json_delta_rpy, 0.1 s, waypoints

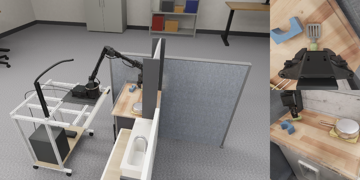R 331 162 39, 2 1 -100, 62 78 1, 34. Camera 586 -1053 821, -21 81 -55, 97 24 0

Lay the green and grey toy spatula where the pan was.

{"arm": {"position": {"x": -2.9, "y": 0.3, "z": -19.8}, "rotation": {"roll": -0.4, "pitch": 0.6, "yaw": 1.5}, "grip": 0.70}}
